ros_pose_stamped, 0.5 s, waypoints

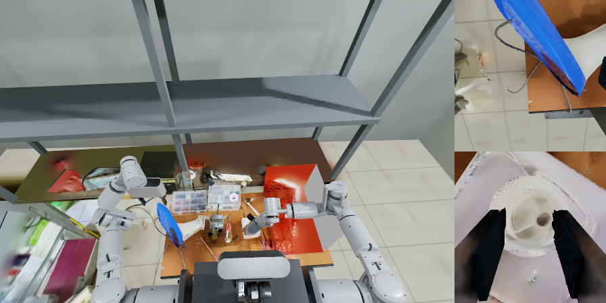R 394 -76 30, 30 23 -92, 60 -80 0, 30. L 414 400 294, -1 -3 -100, -3 -100 3, 94. Camera -64 56 1224, 65 -1 -76, -3 -100 -1
right_pose: {position: {x: 0.3938, y: -0.0761, z: 0.0299}, orientation: {x: -0.930, y: -0.312, z: -0.184, w: 0.061}}
right_gripper: {position: 0.0295}
left_pose: {position: {x: 0.4143, y: 0.4004, z: 0.2940}, orientation: {x: 1.000, y: -0.016, z: -0.003, w: 0.015}}
left_gripper: {position: 0.0940}

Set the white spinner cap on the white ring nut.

right_pose: {position: {x: 0.4018, y: -0.0716, z: 0.1134}, orientation: {x: -0.929, y: -0.314, z: -0.185, w: 0.063}}
right_gripper: {position: 0.0221}
left_pose: {position: {x: 0.4139, y: 0.4001, z: 0.2939}, orientation: {x: 1.000, y: -0.017, z: -0.004, w: 0.015}}
